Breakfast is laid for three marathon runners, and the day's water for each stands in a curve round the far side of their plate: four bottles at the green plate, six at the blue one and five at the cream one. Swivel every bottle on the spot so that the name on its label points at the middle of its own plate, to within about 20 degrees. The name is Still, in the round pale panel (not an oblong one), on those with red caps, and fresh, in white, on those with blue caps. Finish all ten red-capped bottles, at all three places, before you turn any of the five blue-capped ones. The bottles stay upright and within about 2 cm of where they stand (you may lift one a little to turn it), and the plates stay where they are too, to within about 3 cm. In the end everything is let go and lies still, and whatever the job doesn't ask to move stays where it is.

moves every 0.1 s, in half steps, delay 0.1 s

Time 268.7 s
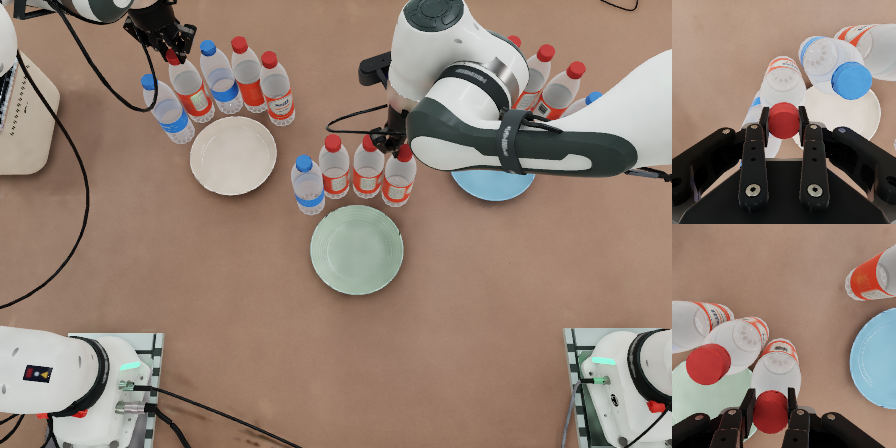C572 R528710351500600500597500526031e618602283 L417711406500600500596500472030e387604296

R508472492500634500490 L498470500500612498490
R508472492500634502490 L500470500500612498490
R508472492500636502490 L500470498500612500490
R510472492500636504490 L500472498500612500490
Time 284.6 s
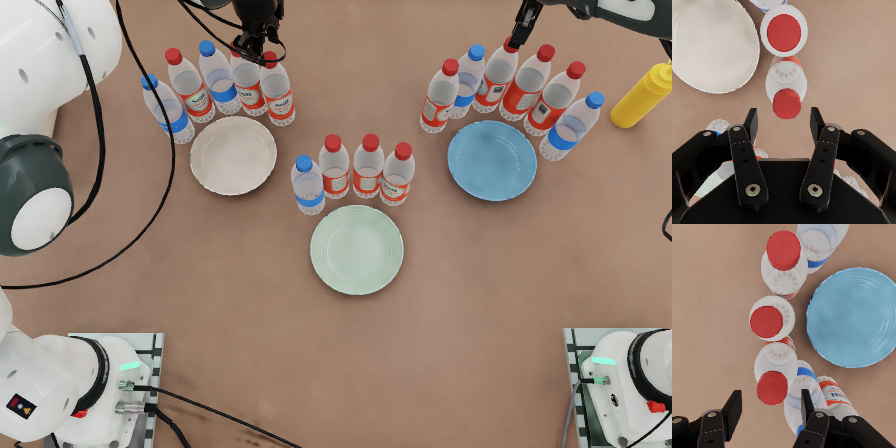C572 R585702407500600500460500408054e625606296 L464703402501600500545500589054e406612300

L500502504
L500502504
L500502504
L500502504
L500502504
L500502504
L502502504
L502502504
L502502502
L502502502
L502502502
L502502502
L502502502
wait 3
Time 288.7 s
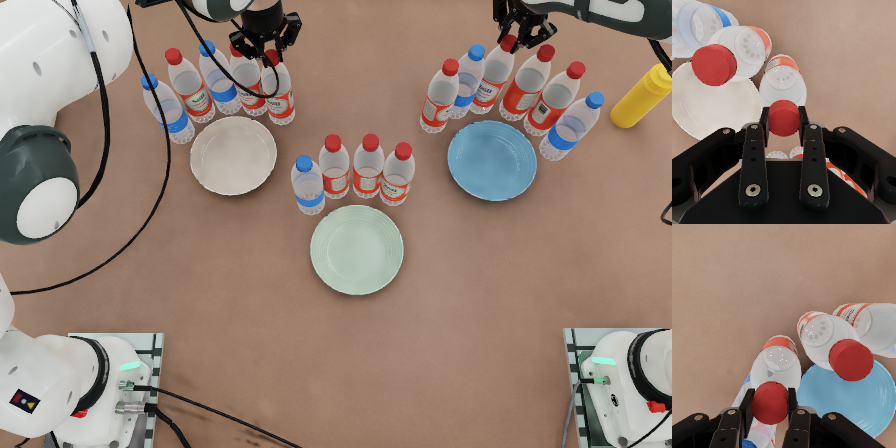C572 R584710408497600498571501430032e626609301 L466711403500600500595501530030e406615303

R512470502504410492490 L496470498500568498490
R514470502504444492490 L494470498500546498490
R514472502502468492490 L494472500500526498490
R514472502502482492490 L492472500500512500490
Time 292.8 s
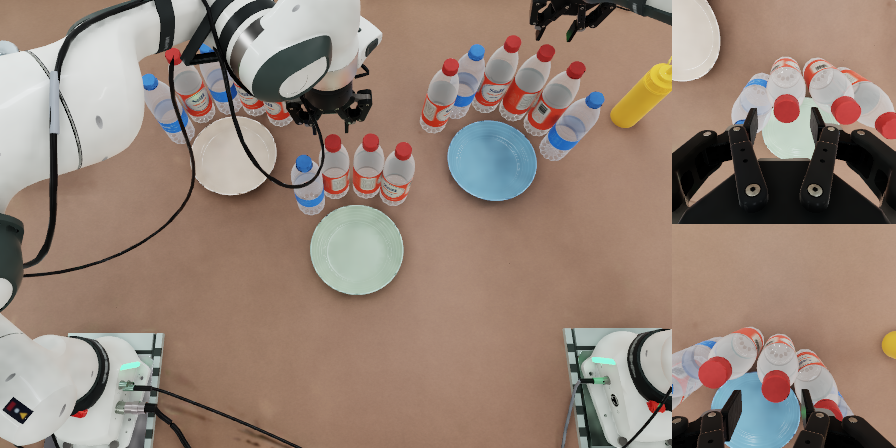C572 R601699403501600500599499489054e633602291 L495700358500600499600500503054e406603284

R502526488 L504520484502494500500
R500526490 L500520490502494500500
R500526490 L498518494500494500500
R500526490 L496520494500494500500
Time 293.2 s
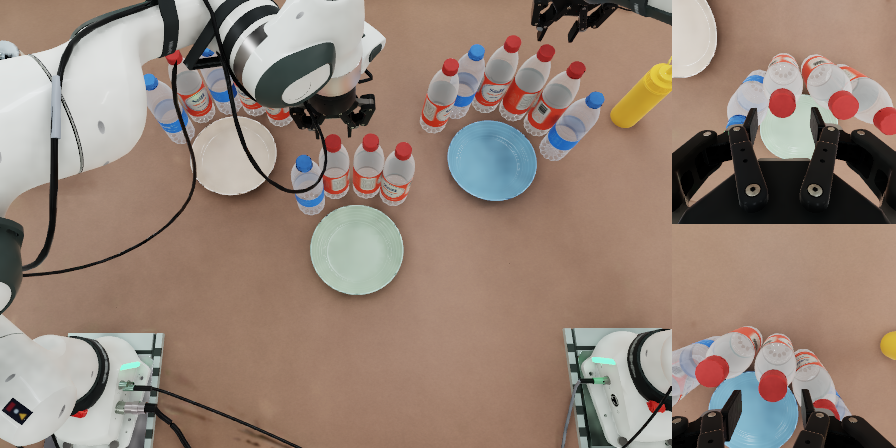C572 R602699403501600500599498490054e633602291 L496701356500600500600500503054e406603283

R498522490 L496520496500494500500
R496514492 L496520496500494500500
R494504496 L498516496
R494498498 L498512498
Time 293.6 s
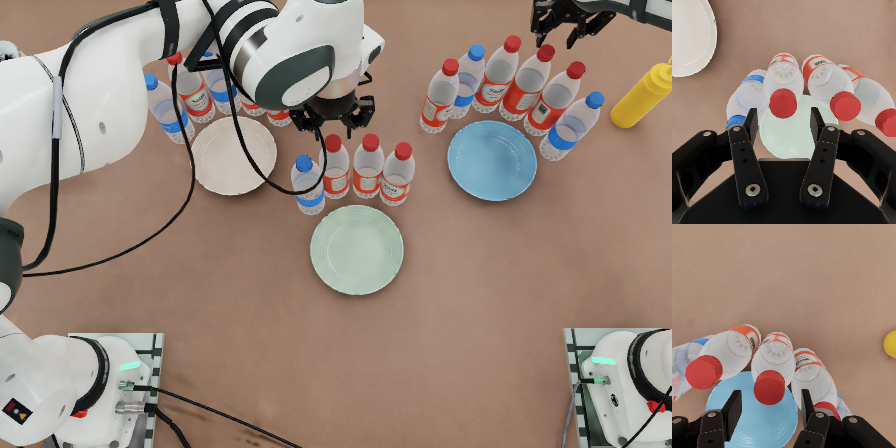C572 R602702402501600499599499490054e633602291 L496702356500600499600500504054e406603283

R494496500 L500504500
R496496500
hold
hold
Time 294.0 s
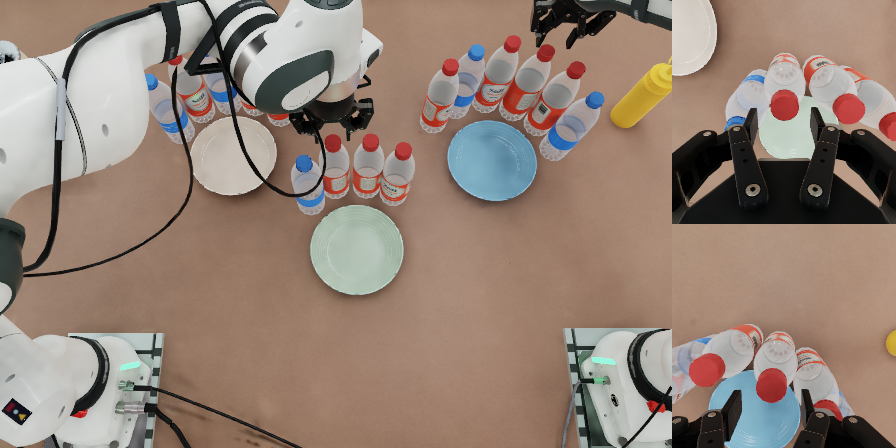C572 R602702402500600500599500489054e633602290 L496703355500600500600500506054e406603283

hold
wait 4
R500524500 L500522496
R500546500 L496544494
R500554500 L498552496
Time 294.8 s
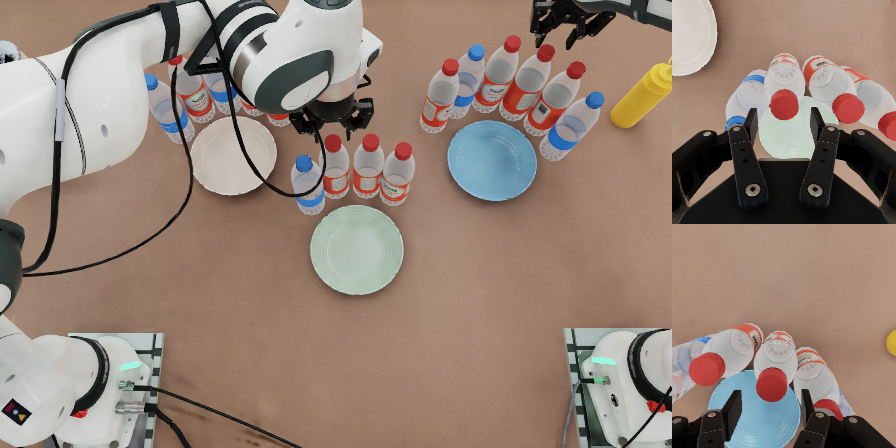C572 R602702401500600500599500490054e633602290 L496703355500600500600500506054e406603283

R500552504 L498554496
R498538506500498498460 L502540500500500500460
R498522510502498498460 L504528502500500500460
R498510510502498498460 L508518504500500500460
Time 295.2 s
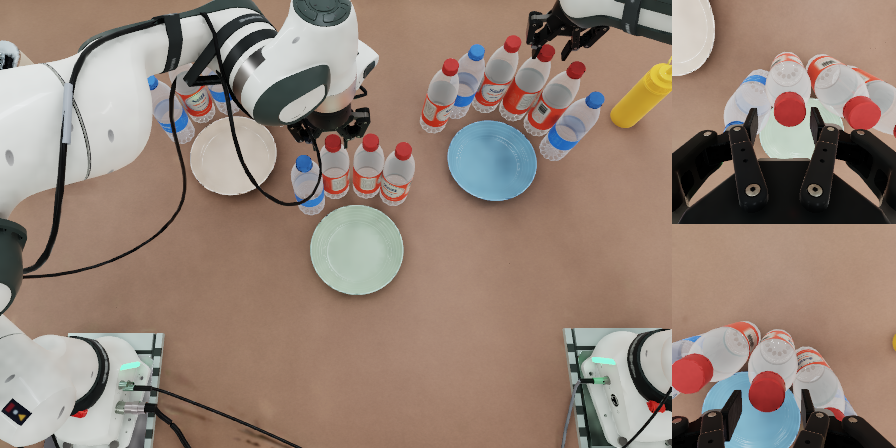C572 R602709400500600499599500490047e633602291 L495709354500600500600500506046e406603283

R500506510502500498460 L508516506500500500461
R502506510502500498470 L506516506500500500470
R502506510502500498470 L506516506500500500470
R502494512502500498470 L508502508500500500471
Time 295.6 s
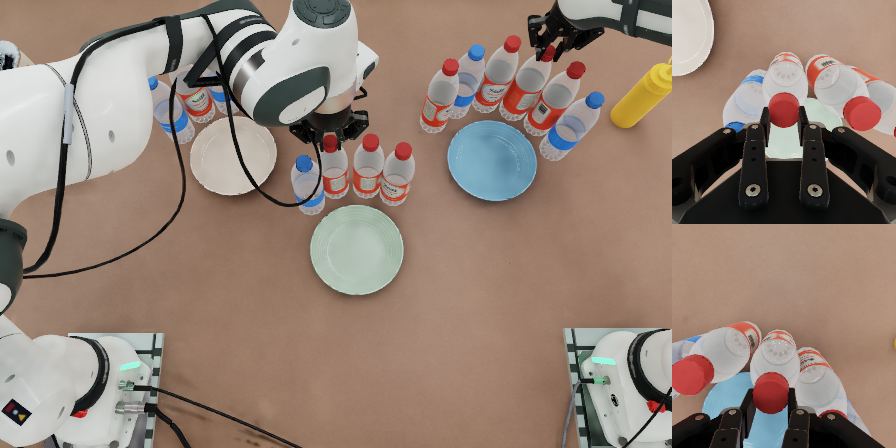C572 R602709400500600499599500490030e633603292 L495709354500600500600500506029e406603283

R500482514 L510490510
R500478518502516498490 L514488512500516500490
R500476522502532498490 L518484516500532500490
R498476522500578498490 L518486516500566500490
R498476520500614498490 L516486514500592500490
R496476518500640500490 L514486512500610500490
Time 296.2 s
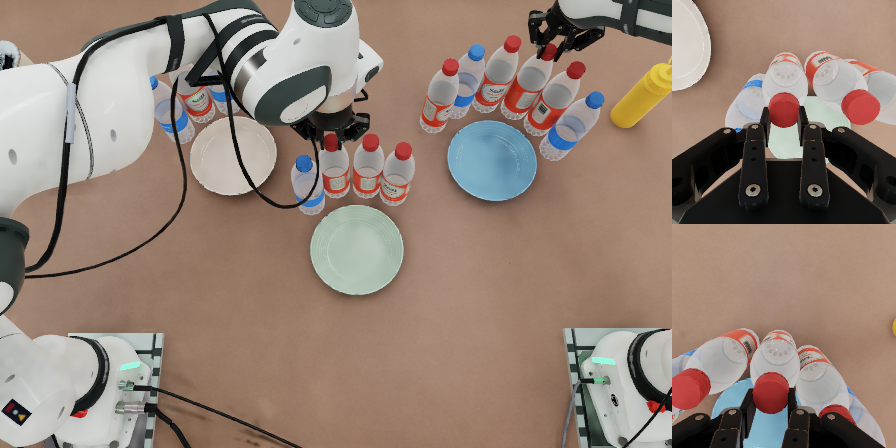C572 R602709401500600500595500469030e633603292 L496709355500600500599500487029e406603283

R494476514500650500490 L512486510498616500490
R494476512500654500490 L510486512498618500490
R492476510500652502490 L508484512498618500490
R490476510500612502490 L508486510500584500490
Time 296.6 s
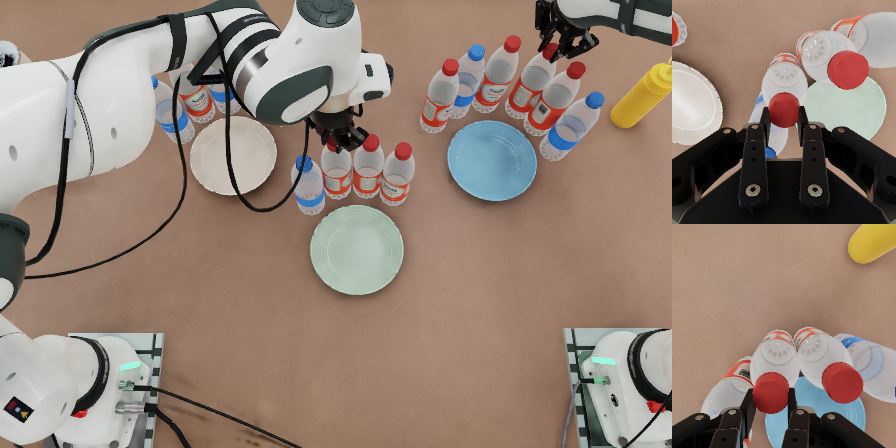C572 R603709402501600500548499413030e632603292 L496709355500600500576500435029e406603284

R492476508500614502490 L508486510500584500490
R492478508500626502490 L508484508500594500490
R494478508500646502490 L508484508498608500490
R492478508502654502490 L508484508498614500490
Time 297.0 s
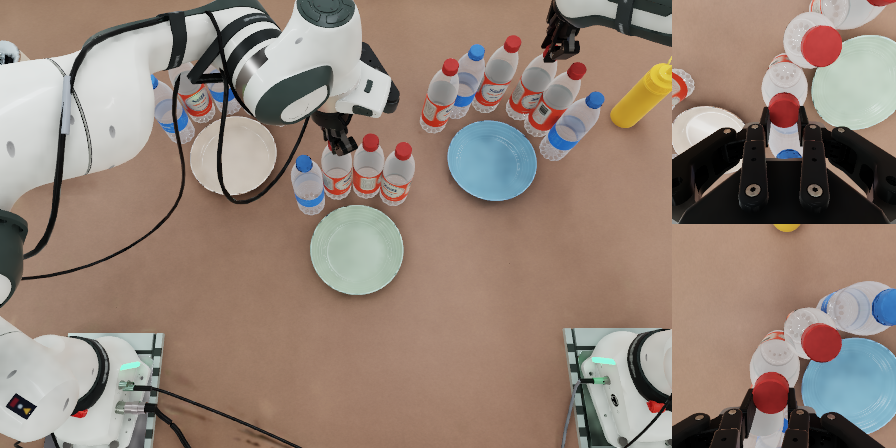C572 R602709402501600500488500401030e631603292 L496709355500600500539500408029e405604285

R492478506500628502490 L506484508498600500490
R492478504500600502490 L506484506498582500490
R494478504500562504490 L506484506498554500490
R494478504500534504490 L506484504498530500490
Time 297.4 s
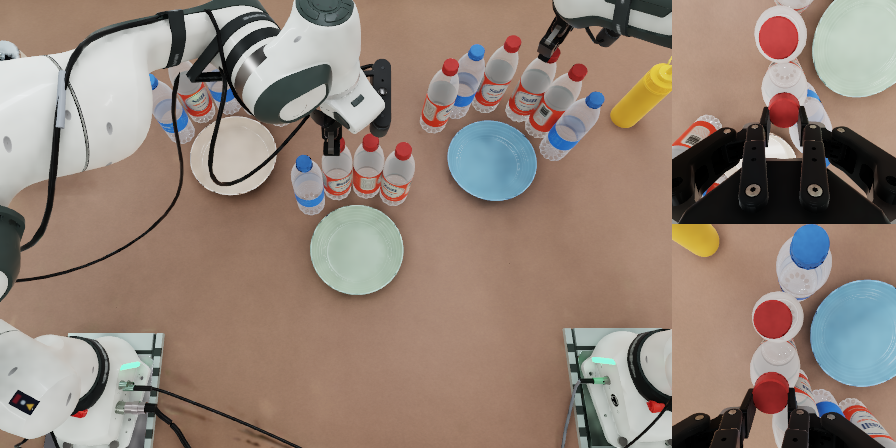C572 R602709402502600500433501425030e630603292 L496709355500600500493500400029e405604286

R494478506500518504490 L506484504498516500490
R494478504500512502490 L506484504498510500490
R492478504500508502490 L506484504498508500490
R492478504500508502490 L504484504498508500490
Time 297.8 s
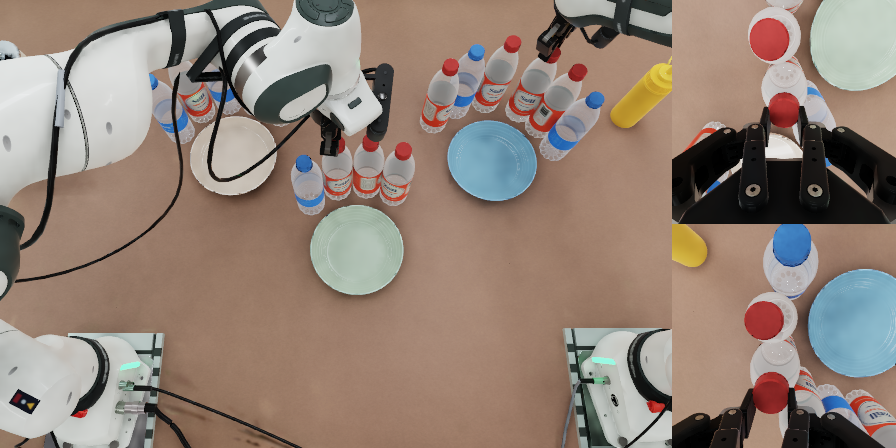C572 R602709402501600500427501432030e630603292 L497709355500600500486500401029e405604286

R492484504 L504490506498506500490
R494492502 L504496508
R498502498 L504502508
R500510496 L502506504
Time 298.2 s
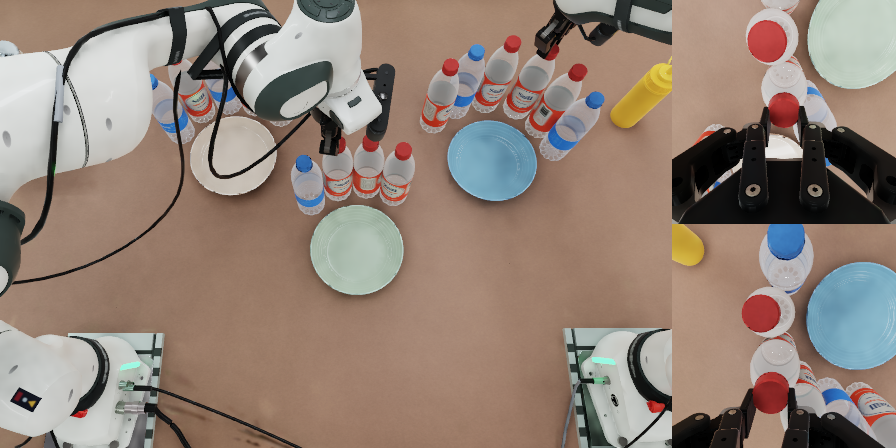C572 R601707403500600501425500433030e630603292 L497709355500600499483499401029e405604287

R500514496 L502510502
R500518498 L502514502
R500516498498500500524 L502514502502500500525
R500510498500500500524 L502514502502500500525
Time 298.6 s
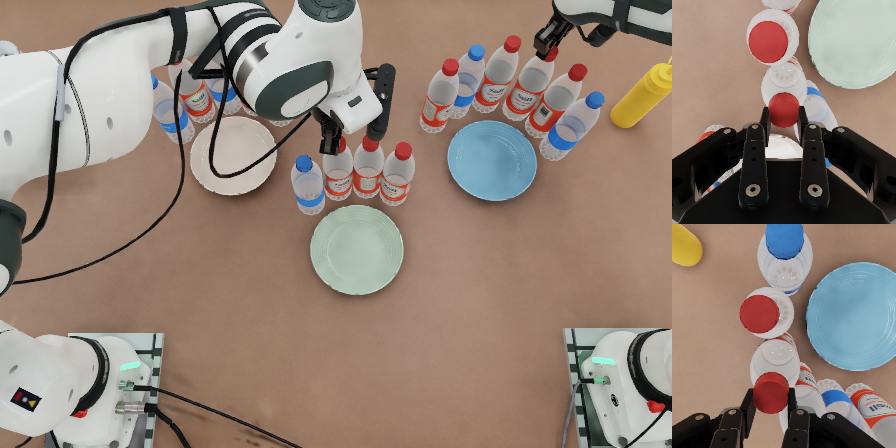C572 R601709403500600500425500434030e630603292 L497709355500600499483499401029e405604287

R500476500500500500524 L502484502502496500525
R500444498500500500518 L502452502500494500519
R516448480498500500506 L518452500500490500507
R533462463 L532460495500488500500
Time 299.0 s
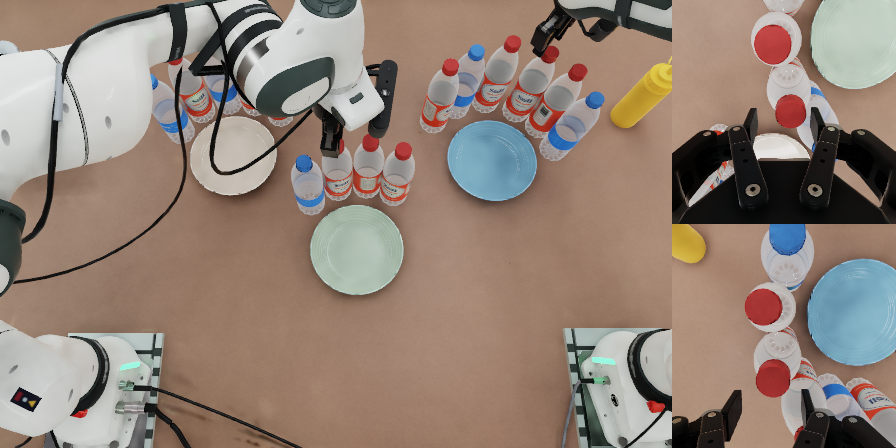C572 R601704405500600501425501434054e630603291 L498706356500600500483500401054e405604287

R549486447 L548480491500486500500
R555506441 L554498487498488502500
R553518437496496498500 L556512489498490502500
R549522441496494498500 L552518495498490502500
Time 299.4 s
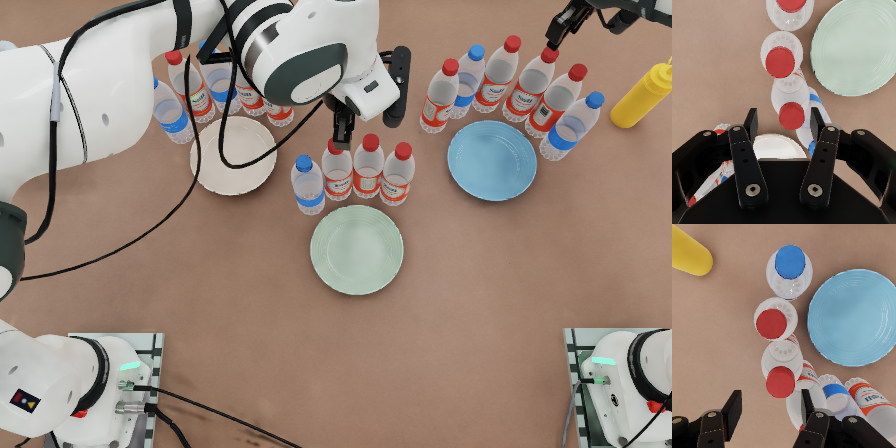C572 R605699401499600501424500435054e632600287 L504700356501600501486501401054e406605288

R539520453498494498500 L538520499498492502500
R535520461498494498500 L530518499498492502500
R531520467500494498500 L524516498498492502500
R531522471500492498500 L522514496500492504500
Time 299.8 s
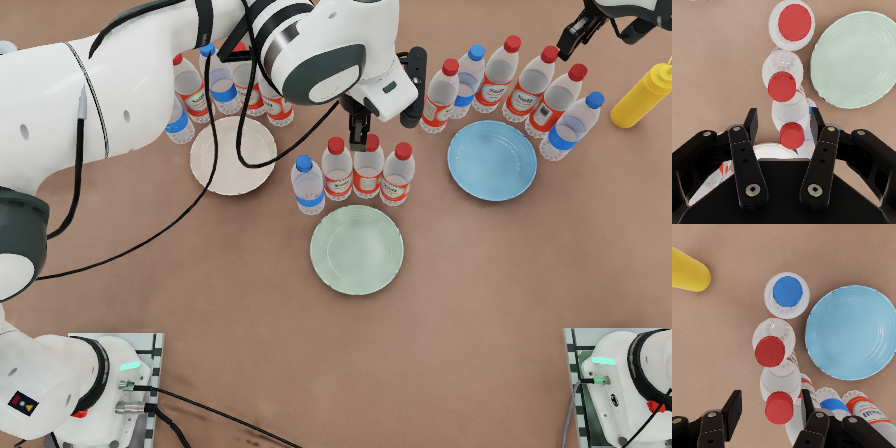C572 R609699396499600499423499436054e634599283 L509701356501600500488500401054e410608290

R530522473500492498500 L522514494500492504500
R532520473500492498500 L524514494500492504500
R532520473502494498500 L524514494500492502500
R528518474502494498500 L518514494500492502500
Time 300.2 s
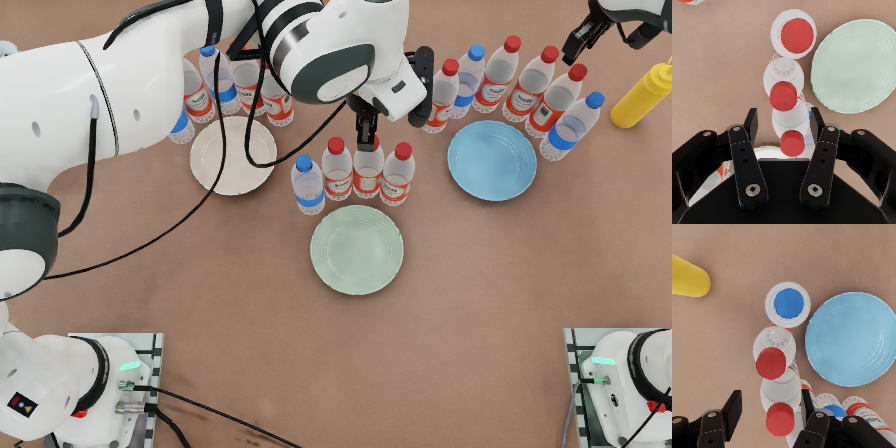C572 R611700394499600499424499436054e635598281 L512701356501600500490500401054e411610292

R522518478502494498500 L512514496500494502500
R518516480500492496500 L506514496500494504500
R516516484500492496500 L504512496500494504500
R516516484500492496500 L504512496500496504500
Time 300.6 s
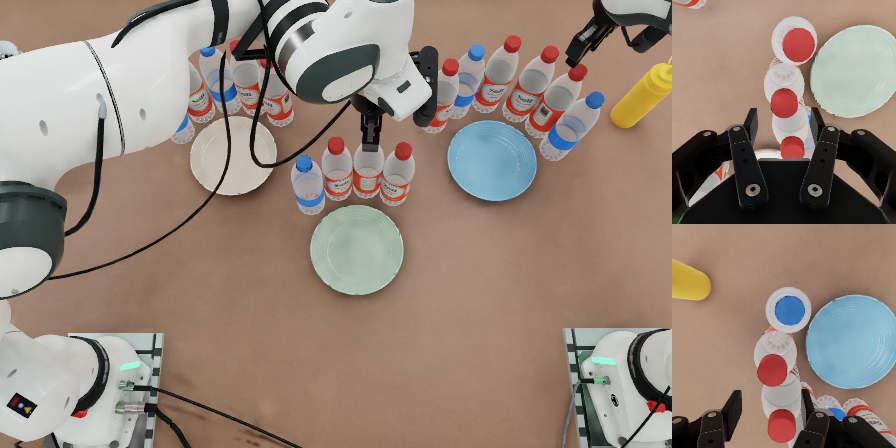C572 R612700393499600499423499436054e636598280 L514702356501600499491500400054e412611293

R516518484500492496500 L504512494
R516514486500494496500 L504510496
R512510490 L502508498
R508502496
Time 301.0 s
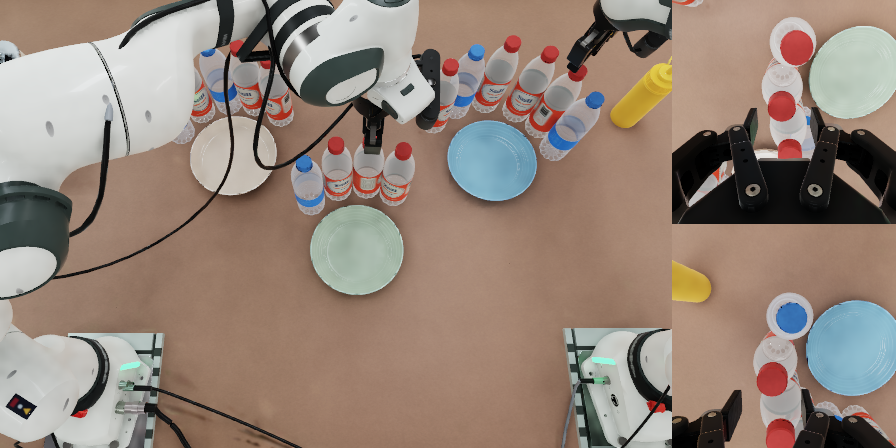C572 R614702392499600499425499434054e636597280 L514703355500600499492499400054e413611293

hold
L496498502
hold
hold
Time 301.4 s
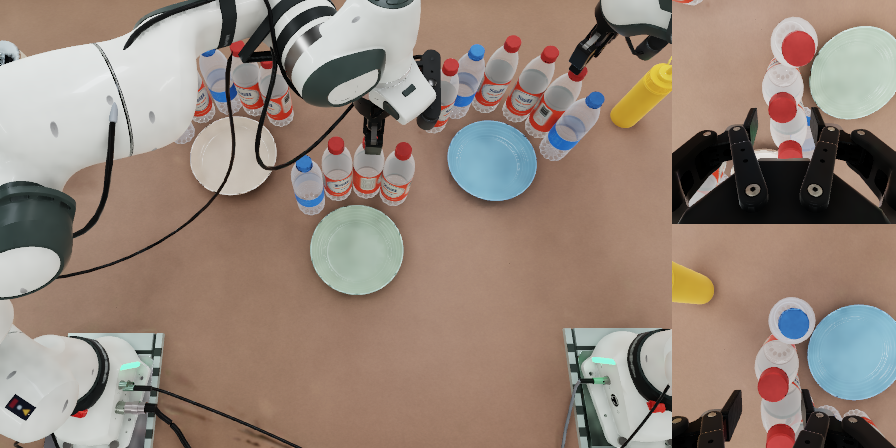C572 R615702391500600499426500433054e636597279 L514703355500600499493499400054e414611293

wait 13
R502524494 L500520500
R504546488 L502542502
R504552488 L502550502
R504552490 L506552504
R502536494502500500460 L508542508502498498460
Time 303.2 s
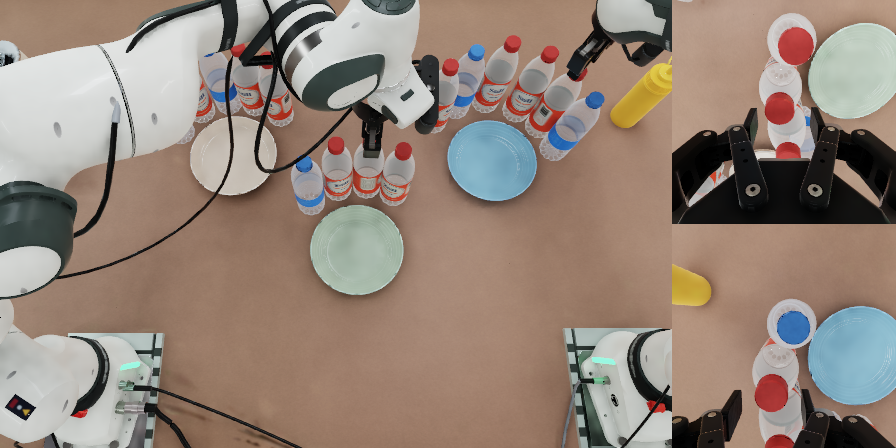C572 R615706390501600499426500433054e636597280 L513706354499600499492499400054e414612293

R502520496502500502460 L508530510502498496460
R500508496502500502460 L508520510502498496460
R500502496502500502461 L508516510502498498461
R500502496502500502470 L508514508502498498470
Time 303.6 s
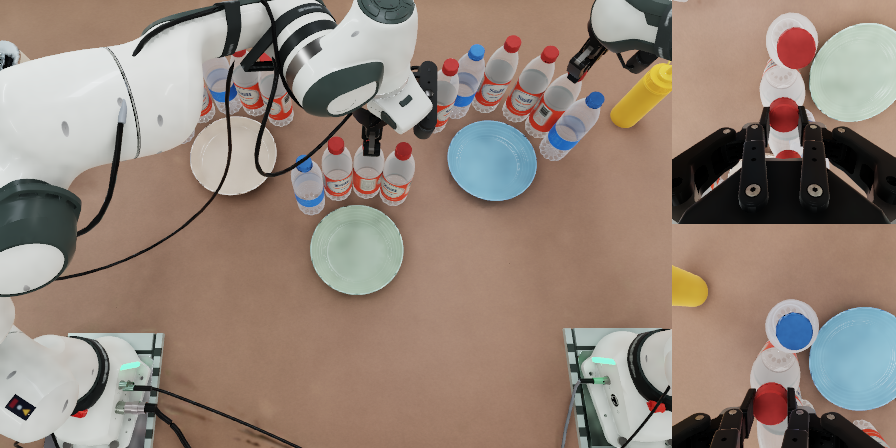C572 R615709390501600499426500433030e636598281 L514709354499600499492499400029e414612294

R500502496502500502471 L508514508502498498471
R502490498502500502471 L508502510502498498471
R502478498 L508490512
R502476504502484502490 L506488510500514498490
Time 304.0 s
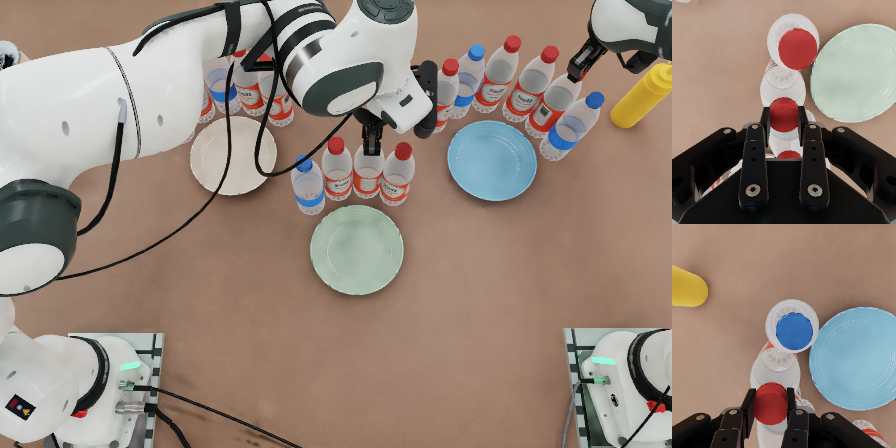C572 R615709390501600499426500433029e636598281 L514709355499600499492499400029e414612294

R502472508502468502490 L502484508500532498490
R502472508502424502490 L502484508500576498490
R502472508502392502490 L502484508500612498490
R500472508500408502490 L504484506500592498490
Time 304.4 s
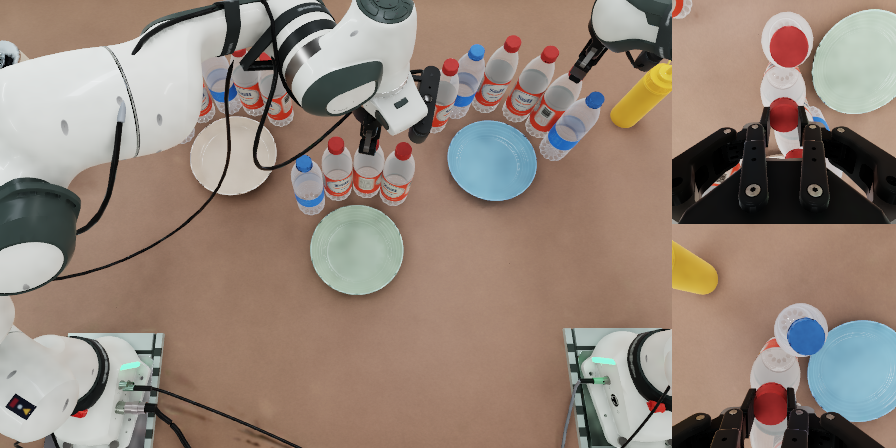C572 R616709390501600499443500418029e636598281 L514709355499600500471500404029e414612294

R498472508500396502490 L504484504500602498490
R494472506500380502490 L504484502500616500490
R494472506500366502490 L504484500500638500490
R494472506500396502490 L504484500498602500490
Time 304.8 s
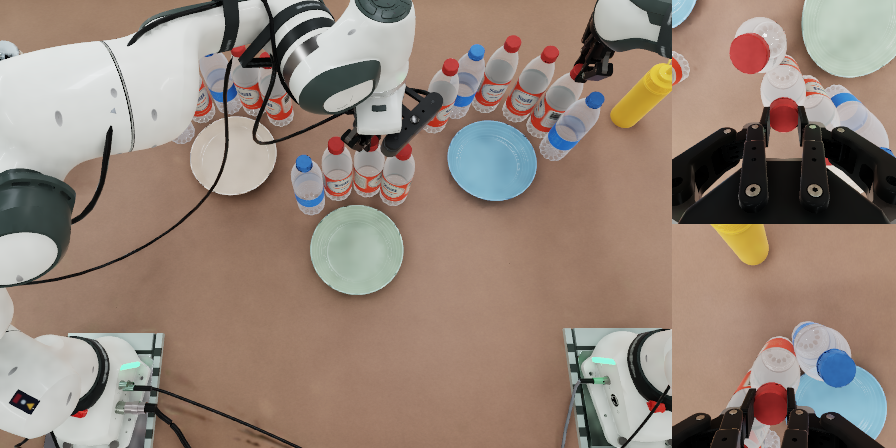C572 R616709390501600499496500400029e636598281 L514709356500600500424500435029e412613296

R494472506500390502490 L502484500498606500490
R492472506500376502490 L502484500498618500490
R492472506500362502490 L502484498498640500490
R492472506500394502490 L502484498498602500490
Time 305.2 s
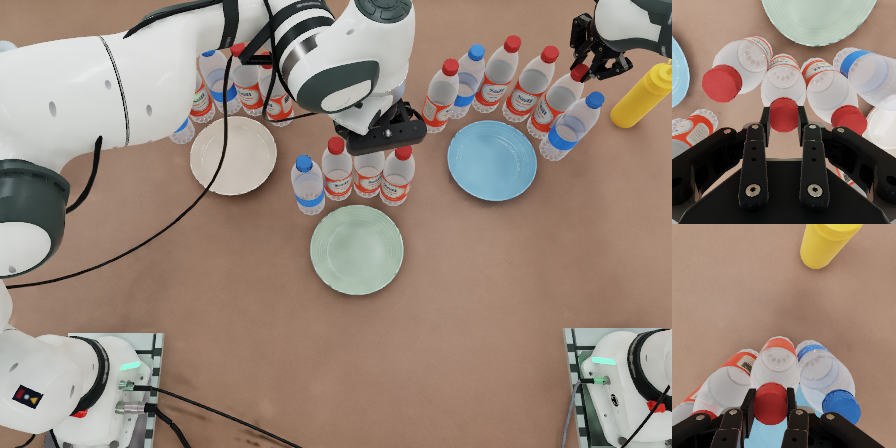C572 R617709390501600500554499416029e636598281 L514709356500600501401500489029e411613298

R490472508500420502490 L500484498498576502490
R488472510500438502490 L502484498498560502490
R488472510500458502490 L502484496498542502490
R490472510500476502490 L502484498498526500490
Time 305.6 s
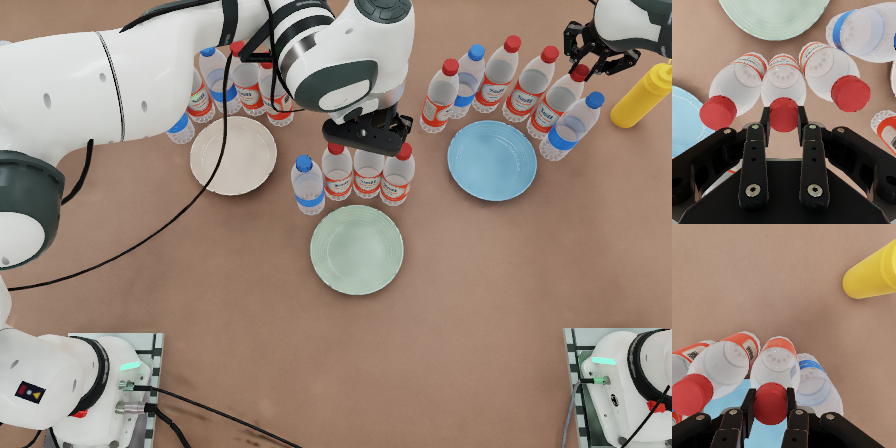C572 R616709390501600500585500447029e636598281 L514709355500600501405500530029e410614300

R492472512500488502490 L502484500498514500490
R494474512500494500490 L500484500498508500490
R494474512 L500484500498506500490
R494476508 L500484500
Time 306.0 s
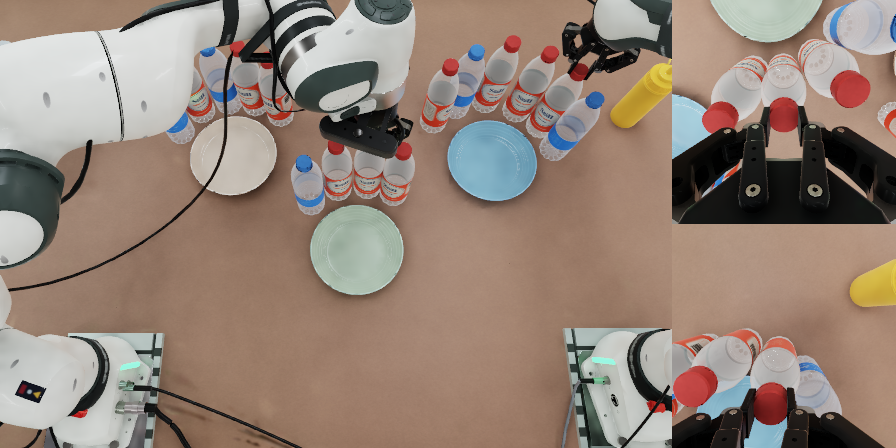C572 R616709391500600501588500453029e636598281 L514709355500600501407500536029e410614300

R498488504 L500490500
R500502500 L502494502
R500514500 L504502502
R500520498 L506506502
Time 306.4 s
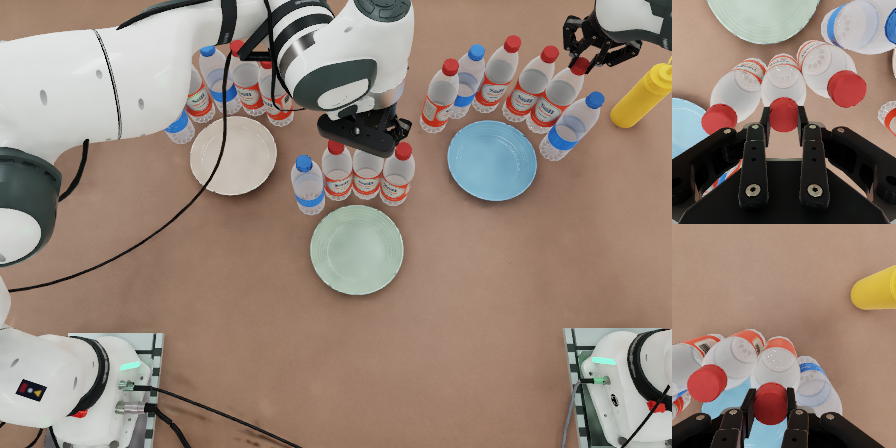C572 R615706392500600501589500454029e636598281 L513709355500600500407500538029e409614300

R500524498 L506510500
R500526500 L506514500
R500520500500500502525 L506514500498500500525
R500516502500500502525 L506514502498500500525
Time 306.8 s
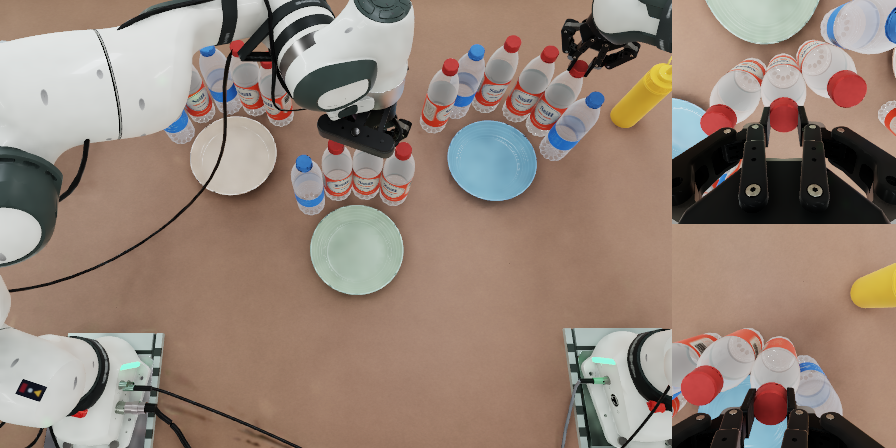C572 R615708392501600499589499454029e636598282 L513709355500600500407500538029e409614300

R498480502502500502525 L506482502498500500525
R496448502502502502518 L506452500498500500519
R502454482500502502507 L482450492498500500507
R509470462 L456458483
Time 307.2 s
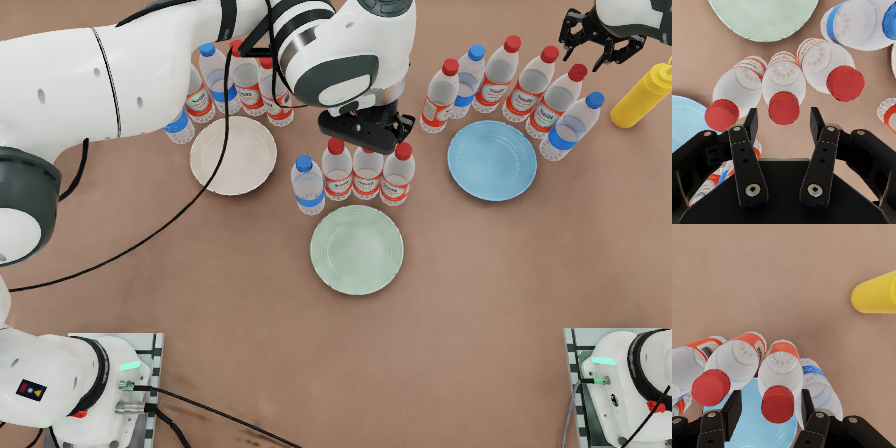C572 R615702394500600501589500454054e636598281 L514704356500600501408500538053e408613300

R515492444 L422476473
R519510434 L399488460
R521520428 L389496454
R523524424 L387502454
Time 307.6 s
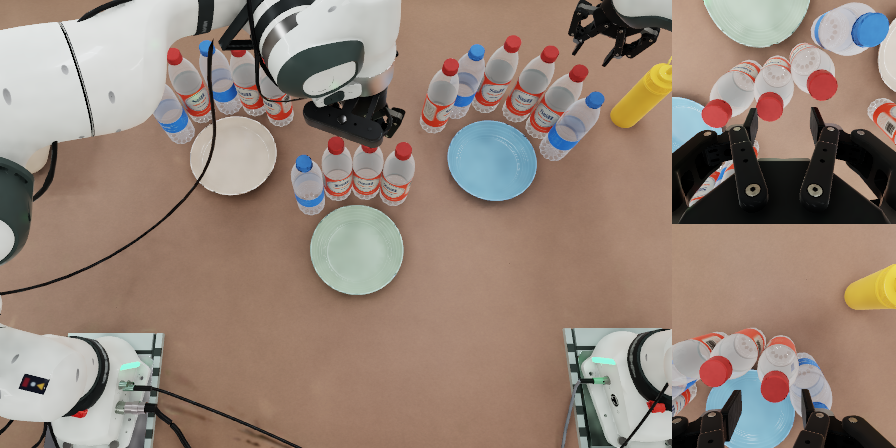C572 R616698391500600501589501454054e638596277 L507701355501600499408501539053e404610297

R523524428 L393506456
R523524434 L403508460
R521524442 L417508465504496500500
R519524452 L434508473504494500500
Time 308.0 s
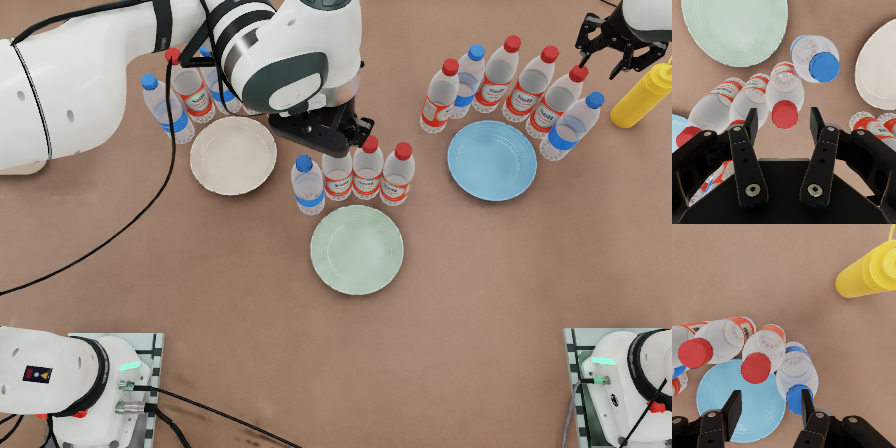C572 R618698384499600499588500453054e639595271 L495701350500600499408500540053e398602287

R517526460 L446508477502494500500
R515526464 L454506479
R515528468 L460506481
R515528470 L462506485
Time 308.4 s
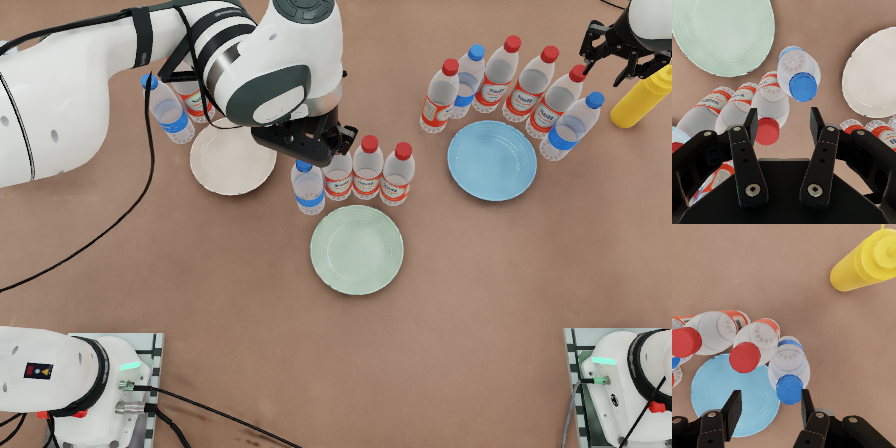C572 R619698380499600499588500453054e640595268 L489702348498600499408499540053e396599281

R515526470 L464504485502496496500
R514526472 L464502485502496496500
R514524472 L464502485502496496500
R512524474 L468500487502494498500
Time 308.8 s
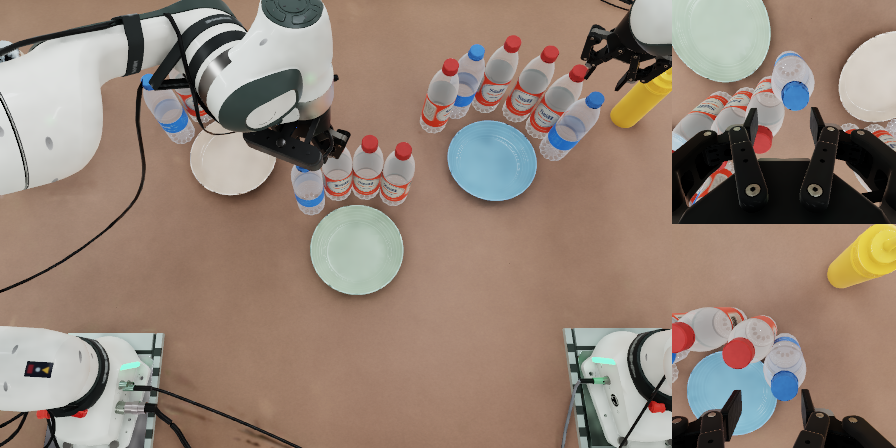C572 R620699379499600498588500453054e641594267 L486703347499600499408499540053e396598278

R512524478 L474498492504494498500
R510524480 L480498492502494496500
R510524482 L484498494502494496500
R510524482 L484498494502494496500
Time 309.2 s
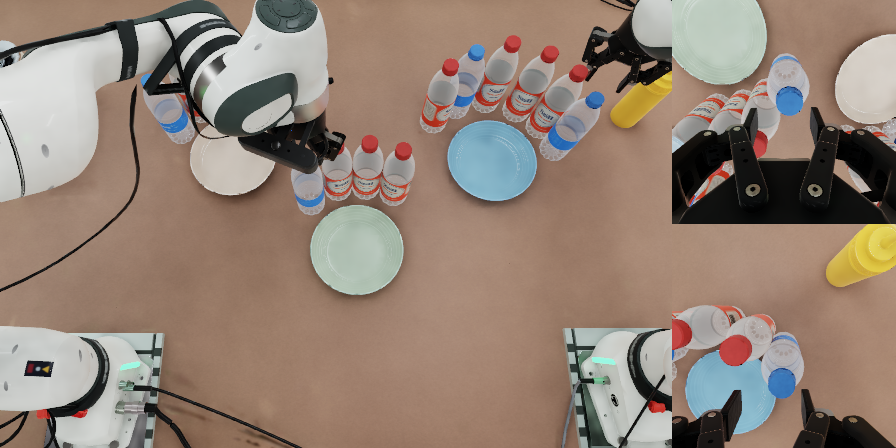C572 R620699378499600499588500453054e641594266 L484703346498600499408499540053e395598276

R510524484 L484498496502494496500
R508522482 L484498496
R506516484 L486496498
R502510488 L492496498
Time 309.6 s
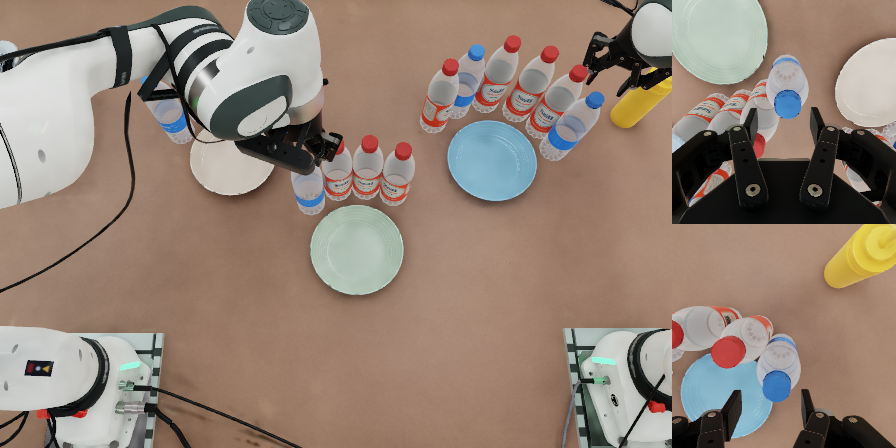C572 R622701377500600500588500453054e641594265 L483703346500600499407500538053e395597274

R498502496
R496498500
R494498504 L506502500
R496500504 L506504500
